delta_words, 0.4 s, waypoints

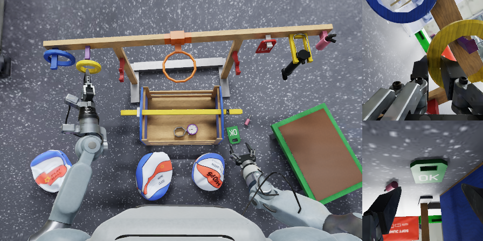R 266 1164 161, -14 64 75, -98 0 -18, 74. L -364 859 398, -12 0 99, 51 -86 6, 15. Camera 1213, -1 97 24, 100 1 0

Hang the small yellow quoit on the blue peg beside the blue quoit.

R right 0 open 1 L right 1 up 3 near 11 tipaway 1 close 13
